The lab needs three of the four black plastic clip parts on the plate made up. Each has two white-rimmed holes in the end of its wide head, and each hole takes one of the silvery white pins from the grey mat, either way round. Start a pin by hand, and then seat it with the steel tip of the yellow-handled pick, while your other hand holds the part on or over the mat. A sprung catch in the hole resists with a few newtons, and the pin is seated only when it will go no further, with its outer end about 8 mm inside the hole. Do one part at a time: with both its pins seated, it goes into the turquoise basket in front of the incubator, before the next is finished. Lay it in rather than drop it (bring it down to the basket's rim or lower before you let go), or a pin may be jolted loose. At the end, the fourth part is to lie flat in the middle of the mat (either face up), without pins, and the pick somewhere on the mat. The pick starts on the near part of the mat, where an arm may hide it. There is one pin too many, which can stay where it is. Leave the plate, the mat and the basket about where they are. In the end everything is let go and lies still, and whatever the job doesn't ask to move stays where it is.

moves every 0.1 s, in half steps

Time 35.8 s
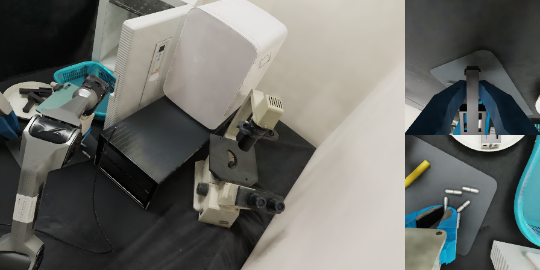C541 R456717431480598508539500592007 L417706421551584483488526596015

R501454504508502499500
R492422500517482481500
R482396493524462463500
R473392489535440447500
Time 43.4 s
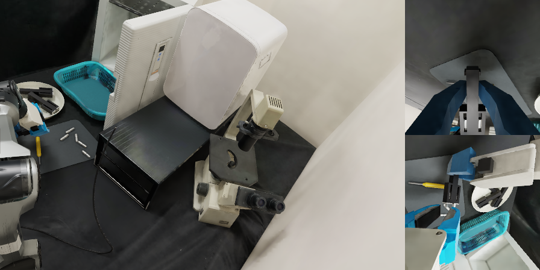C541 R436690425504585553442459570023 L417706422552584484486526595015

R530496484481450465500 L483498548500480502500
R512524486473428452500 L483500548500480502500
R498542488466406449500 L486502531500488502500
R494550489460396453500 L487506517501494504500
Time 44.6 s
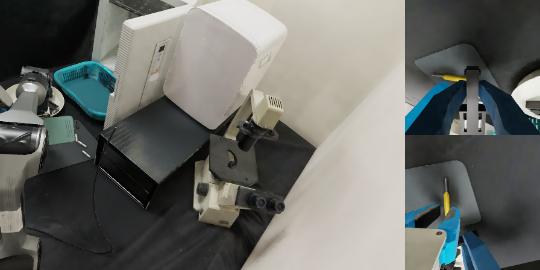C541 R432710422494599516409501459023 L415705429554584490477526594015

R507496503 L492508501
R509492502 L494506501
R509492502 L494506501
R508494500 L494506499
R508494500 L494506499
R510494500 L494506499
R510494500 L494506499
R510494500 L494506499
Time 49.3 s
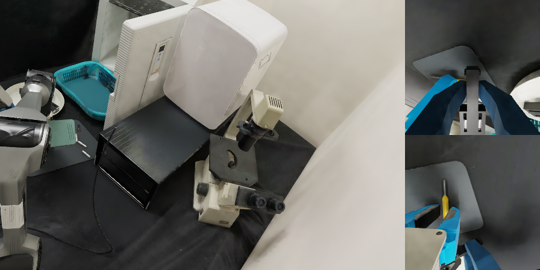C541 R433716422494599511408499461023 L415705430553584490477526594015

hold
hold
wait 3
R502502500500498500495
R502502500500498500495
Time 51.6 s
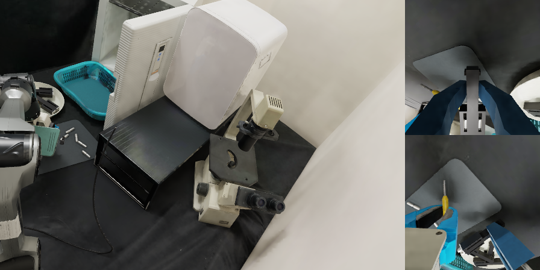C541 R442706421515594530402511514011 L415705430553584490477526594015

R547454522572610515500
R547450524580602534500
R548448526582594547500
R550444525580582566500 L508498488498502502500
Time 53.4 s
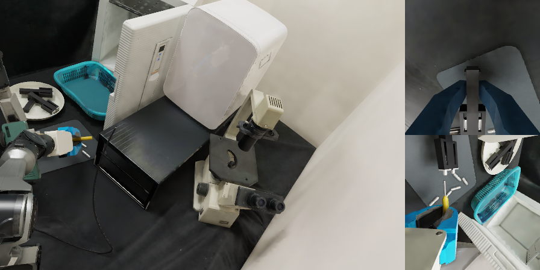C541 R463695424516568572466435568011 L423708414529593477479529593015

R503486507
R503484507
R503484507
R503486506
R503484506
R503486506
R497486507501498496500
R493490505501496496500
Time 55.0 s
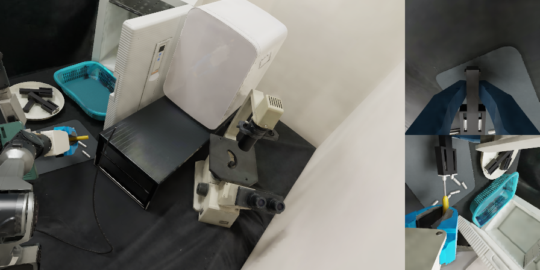C541 R460696424514568572464436568011 L423709414528593478480528594015

R497492505 L502496502
R497492505 L502496502
R497492505 L504498501
R497492505 L504498499
R497492505 L504498499
R497492505 L502496502
R497492505 L502498502
R497492505 L504496501
R497492505 L504498499
R497492505 L504498501
R499494504 L504496501
R499494504 L504496501
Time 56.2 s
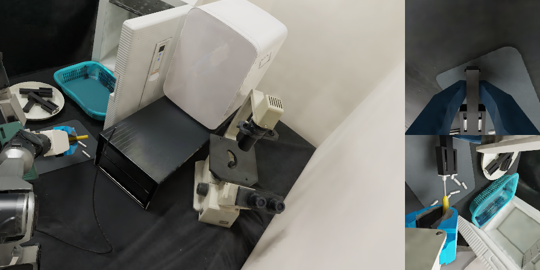C541 R460695424514568572462437567011 L423709414528593478480528594015

R499494504 L504498501
R499494504 L504498501
R499494504 L504496501
R499494504 L504496501
R499494504 L504498501
R499494504 L504498501
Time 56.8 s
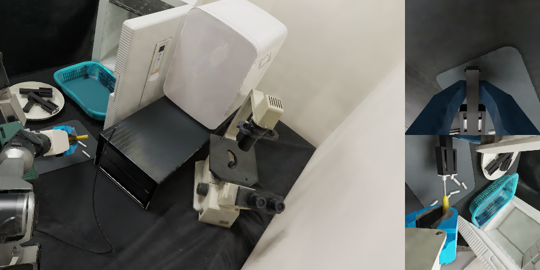C541 R460695424514568572462437567011 L423709414528593478480528594015

R498496502 L504496501
R498496502 L504496501
R498496502 L504498501
R499496504 L504496501
R499496504 L504496501
R496500503 L504496501
R492502501500498500500 L504496501
R488504502 L504498501
R486504501498496500500 L504496501
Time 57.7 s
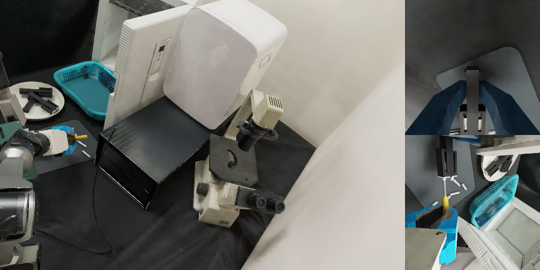C541 R459696424514568572462437567011 L423709414528593478480528594015

R486504501 L504498501
R488502500500496500500 L504496501
R488500502 L504496501
R490500502500496500500 L504496501
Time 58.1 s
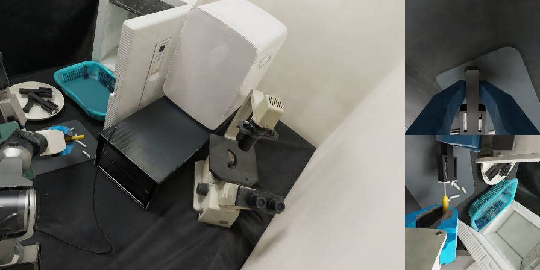C541 R457697424512569571460437567011 L423709414528593478480528594015

R486502501500494500500 L504498501
R482504499500494500500 L504496501
R475504499500494500500 L504498501
R475506499498494500500 L504498501
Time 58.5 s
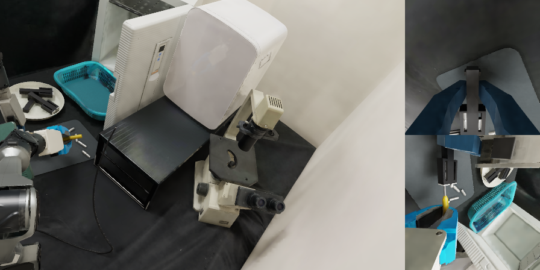C541 R455697423511569571458438567011 L422709414527594477480528594015

R479506498498494500500 L507496503
R482504501 L509496504
R484502501 L511496504
R486502501 L511496506
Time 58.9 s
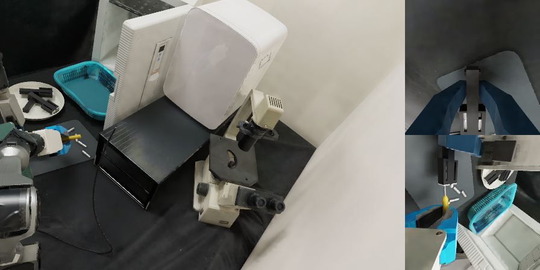C541 R454697423511570571457439567011 L422709414526594477481528594015

R502498502503502504500 L513494506
R521492504505506503500 L513494506
R536486505505510503500 L513494506
R548482507507514503500 L511494504
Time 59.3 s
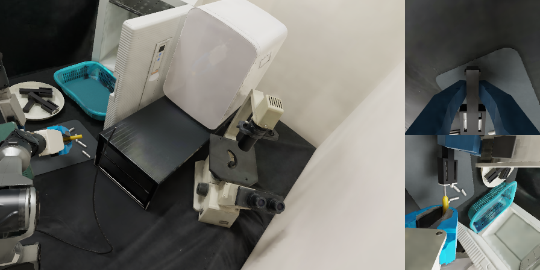C541 R456697424512569571459438567011 L423709414528594478481528594015

R552480508506516501500 L506496501
R553480512506516501500 L504498497
R539482521504510501500 L502498498
R524484530502508500500
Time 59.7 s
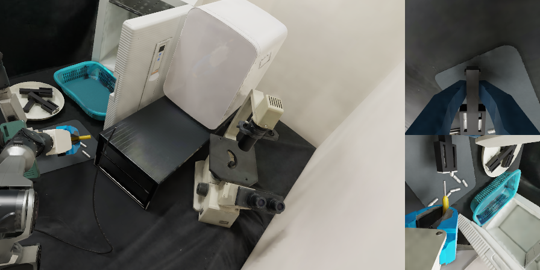C541 R462696425516568571464437569011 L423709415528593479480528594015

R507492535 L502498498
R498500533500502500500 L502498498
R504502522 L502498498
R500500510500500498500 L502498498
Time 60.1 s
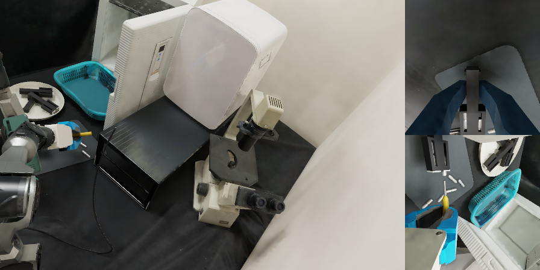C541 R461697429516569570465438570011 L423709415528593479480528594015

R496496503500498500500 L502498498
R492496500502496500500
R494498499
R490498500502496500500
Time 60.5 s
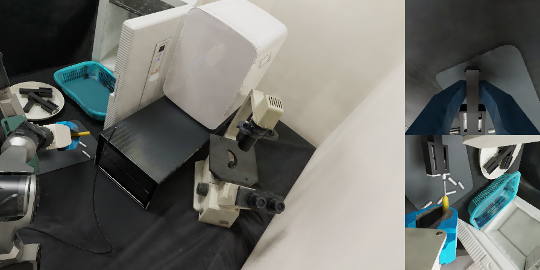C541 R460697429515569570463438569011 L423709414529593478480528594015

R492500500
R494500499
R496500499500498498500
R497502496
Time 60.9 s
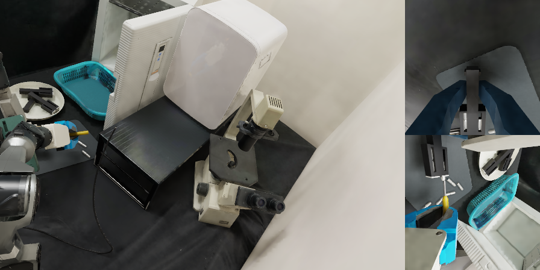C541 R459697430515569571462438569011 L423709414528593478480528594015

R498502498
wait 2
R497504494
R494506491498498500500
R492508491
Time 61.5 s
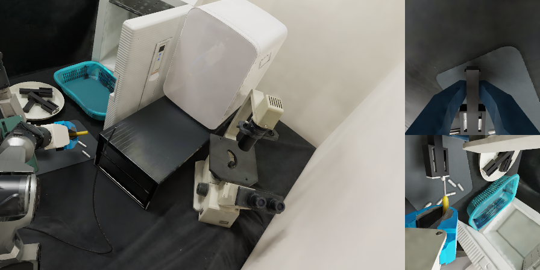C541 R458697429515569571462438569011 L423709414528593478480528594015

R488508492498496500500
R486508492
R489508494
R489506494498496500500
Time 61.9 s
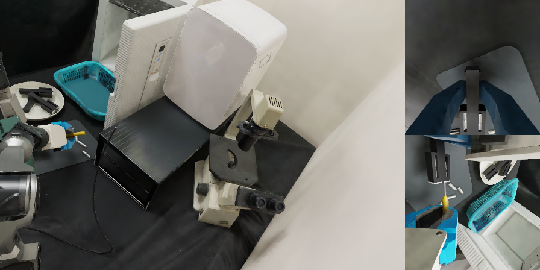C541 R456698429513570570460439568011 L423709414528593478480528594015

R491506496
R487508494498496500500
R483508495498494500500
R481508495498494500500
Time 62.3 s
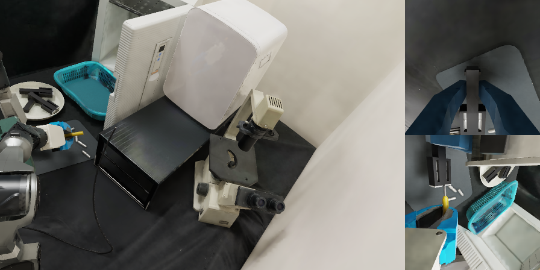C541 R455698428512570570459439568011 L423708414528593478480528594015

R475510495498492500500
R477510494498494500500
R481510495
R481508497 L505498503
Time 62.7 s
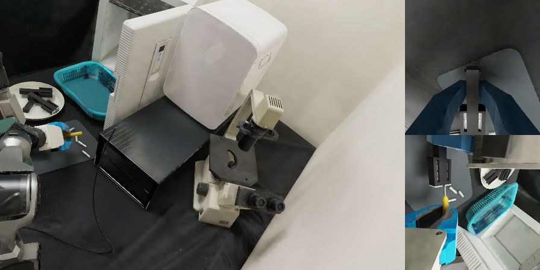C541 R454698428512570570458440568011 L422709414527593477480529594015

R483508497 L507498505
R500502500500500502500 L505498503
R511498504503504504500 L505498503
R513496504 L507498505
R521494504503506504500 L505498503
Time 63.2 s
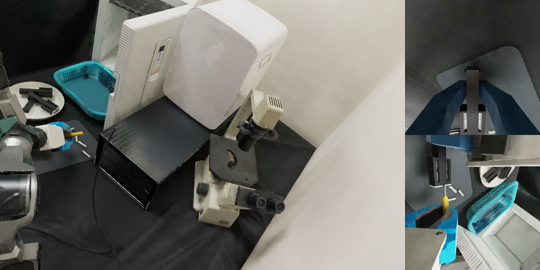C541 R455698428513570570459439568011 L423709414528593478480528594015

R525494503502506502500
R527492503502506502500
R529490503502508502500 L497500496
R531490502502508500500 L495500495
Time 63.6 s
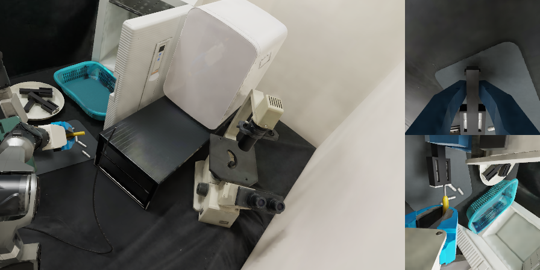C541 R456698429512570570461438568011 L424708415530593479480528594015

R535488502502510500500 L493502495
R537488501504510499500 L493502493
R535488502502508500500 L491504494
R529490501502508498500 L491504494
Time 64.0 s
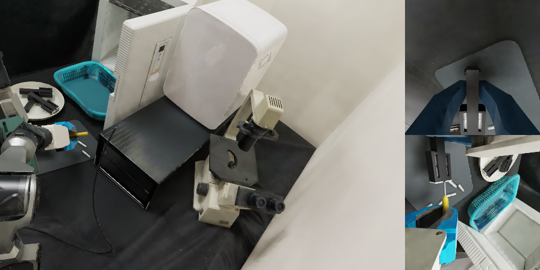C541 R459698429514570570463438569011 L425708415530593479480528594015

R522490500 L491504494
R516488501 L490504492
R517488503 L488504492
R517488503 L488504492
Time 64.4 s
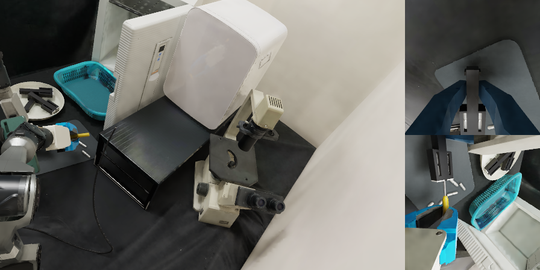C541 R460698429515570570464438570011 L425708415530593479480528594015

R517486503 L488504492
R515488503 L488504492
R515488503 L488504492
R515488503 L490504492
R517488503 L491504494
R517488503 L493504495
R515488503 L493504495
R515488503 L493504495
R515488503 L493504495
R515488503 L493504495
R515488503 L493502495
R515488503 L495502497
R515488503 L496502499
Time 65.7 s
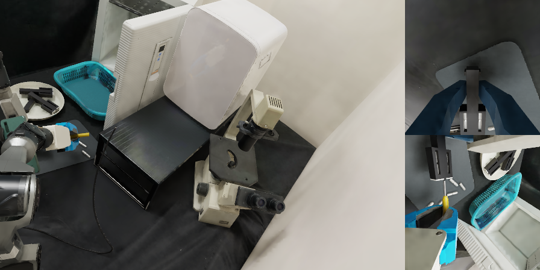C541 R460698429515570570464438570011 L424708415530593479480528594015

R515488503
R513488502
R509490502
R506492501
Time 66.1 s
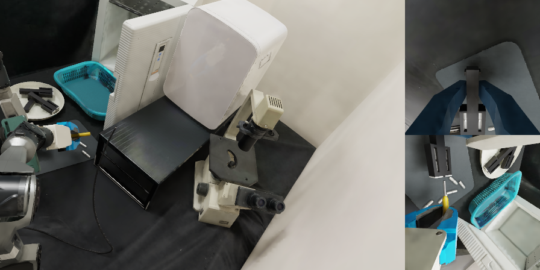C541 R460697429516570570463438570011 L424708415530593478480528594015

R506494501
R506496501
R506496501
R506496499
R504496499
R506496499
R504498499
R504498501
R504498499
R504498499
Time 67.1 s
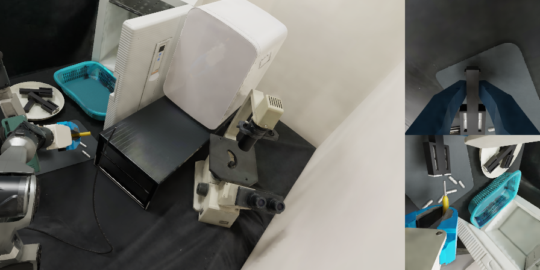C541 R461697429516569570464438569011 L424708415529593478480528594015

R504498499
R504498499
R504498499 L488484510504498497500
R504498499 L476468523507496495500
R495506487495502497500 L473444570516490487500
R487516472491506496500 L474432611525484481500
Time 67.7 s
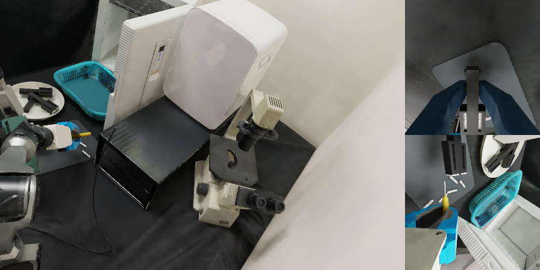C541 R461697428517570569463439570011 L420703421534593484476525594015

R472530450463512487500 L503444644524480485500
R461540436438516483500 L530456659519478494500
R458550427413502490500 L550470666515472501500
R457560414399486503500 L554480665513468504500
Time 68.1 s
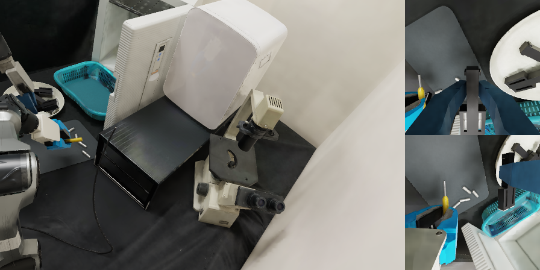C541 R455701421526586544464466587011 L424696446538593498465516592015

R458564416407470516500 L553484661511460506500
R458564420419464525500 L555484663513456506500
R468564439449474520500 L555482663515452503500
R476560458472484513500 L553482663516452501500
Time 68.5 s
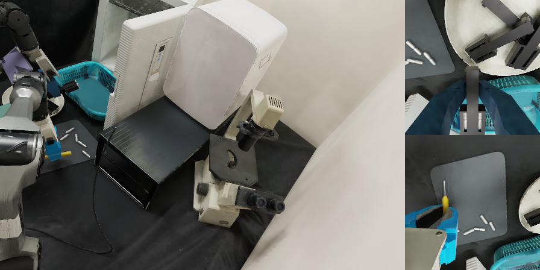C541 R450709411513599510452497588011 L433695472533594513444509583015

R486548478489496506500 L551486663518456499500
R490542488494498503500 L552486667520460496500
R491532496 L549526651514472497500
R491524498 L548560635508480500500
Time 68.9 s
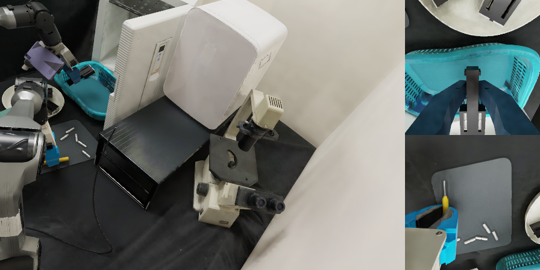C541 R449713410511599508451499587011 L441697496529592526429502571015

R493518497 L536586591501490506500
R495516495 L527588556497494507500
R495514493 L520562531
R495514493 L518538521500498500500
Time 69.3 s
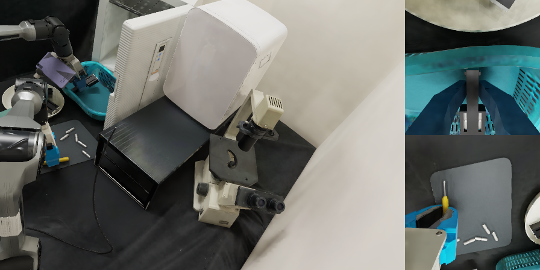C541 R449714410511599508451498587011 L443712504523595522427501568015

R495514493 L520514519
R495512495 L519504517506500497500
R495512495 L517500513506500497500
R495512495 L514500512506500497500
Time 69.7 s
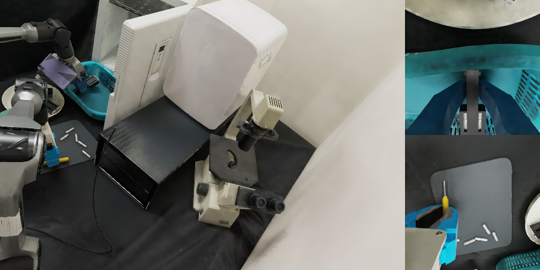C541 R449714410511599508451499587011 L444714505523595523427501568015

R495512495 L514500510
R493512495 L512500510
R493512495 L512500508
R495512495 L511500506
R495512495 L511500506
R495512495 L511500506
R493512493 L511500506
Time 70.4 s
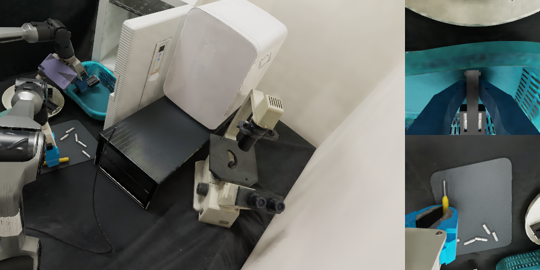C541 R449714410511599508451499587011 L444714505523594523427501568015

R493512495 L511500506
R495510495 L509500506
R495510495 L505502503
R495510495
